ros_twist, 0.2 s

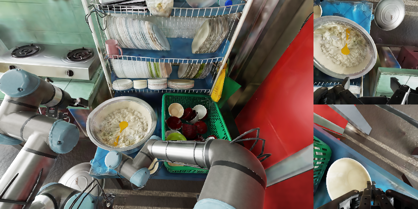R 215 94 52, 17 -31 -94, -45 82 -35, 3. L 371 379 441, 49 2 -87, -3 100 0, 87. Camera -79 29 964, 66 -4 -75, -2 -100 3

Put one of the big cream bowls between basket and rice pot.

right_twist: {linear: {x: 0.000, y: 0.000, z: 0.000}, angular: {x: 0.00, y: 0.00, z: 0.00}}
right_gripper: {position: 0.000}
left_twist: {linear: {x: 0.000, y: 0.000, z: 0.000}, angular: {x: 0.00, y: 0.00, z: 0.00}}
left_gripper: {position: 0.088}
